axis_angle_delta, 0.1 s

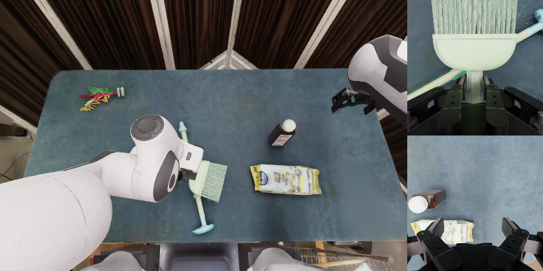R 439 -448 267, 0 0 -100, -5 -100 0, 85. L 310 38 100, -6 -15 -99, -96 29 1, 23. Camera 133 -21 850, 38 -1 -93, -2 -100 0

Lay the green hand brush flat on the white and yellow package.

right position: 0.0 0.0 0.0; gripper: 8.5
left position: 0.6 -5.4 -0.9; rotation: -0.50 -0.36 0.79 1.2; gripper: 0.0
